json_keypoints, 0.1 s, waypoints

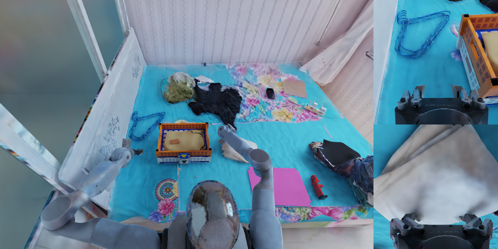R 722 -374 78, 25 -59 -76, 92 40 0, 91. L 598 389 191, 64 -6 -76, -9 -100 0, 53. Camera -120 66 1236, 67 -1 -74, -2 -100 0
{"right": {"points": [691.9, -302.6, 169.9, 671.4, -395.9, 78.4, 773.4, -351.9, 78.2]}, "left": {"points": [521.0, 395.4, 282.7, 594.9, 352.1, 191.0, 601.6, 425.1, 191.2]}}

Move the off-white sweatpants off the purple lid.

{"right": {"points": [691.4, -300.6, 163.5, 666.1, -395.8, 71.3, 778.9, -345.7, 71.3]}, "left": {"points": [521.9, 395.5, 283.3, 594.7, 351.3, 191.2, 602.3, 424.2, 191.4]}}
